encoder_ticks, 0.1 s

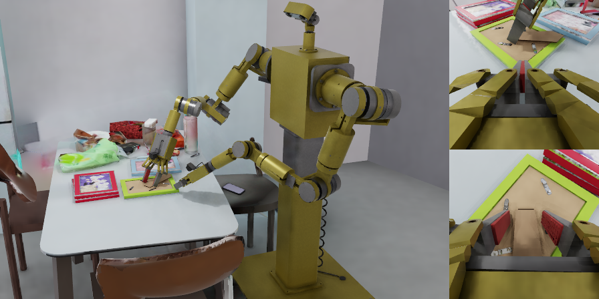R joints -60 72 -148 101 20 -73 -152, 582 -208 29, 45 28 -85, 54 -84 1, 52. L joints -98 -105 156 -86 16 52 -22, 486 -126 34, 52 -62 -59, -76 -65 1, 0. Camera 942 1677 861, -32 -88 -34, -94 34 0
1365,2862,366,3201,2280,1219,322,52,930,850,3823,1065,2232,2644,1800,0

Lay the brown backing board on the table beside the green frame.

1364,2862,365,3199,2279,1222,321,55,933,849,3823,1070,2237,2641,1799,0
